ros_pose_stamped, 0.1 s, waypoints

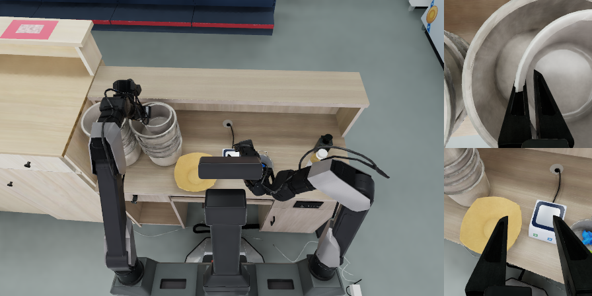R 306 -40 332, 83 32 -45, 31 -94 -10, 39. L 528 317 287, 51 -13 -85, -10 -99 9, 4. Camera -154 16 1130, 52 -1 -85, -2 -100 0
right_pose: {position: {x: 0.3059, y: -0.0400, z: 0.3322}, orientation: {x: -0.845, y: -0.108, z: -0.508, w: 0.127}}
right_gripper: {position: 0.0386}
left_pose: {position: {x: 0.5284, y: 0.3174, z: 0.2873}, orientation: {x: 0.961, y: -0.034, z: 0.270, w: 0.058}}
left_gripper: {position: 0.0040}

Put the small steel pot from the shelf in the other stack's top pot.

right_pose: {position: {x: 0.3062, y: -0.0398, z: 0.3325}, orientation: {x: -0.848, y: -0.109, z: -0.504, w: 0.122}}
right_gripper: {position: 0.0399}
left_pose: {position: {x: 0.5288, y: 0.3180, z: 0.2584}, orientation: {x: 0.968, y: -0.034, z: 0.244, w: 0.054}}
left_gripper: {position: 0.0000}
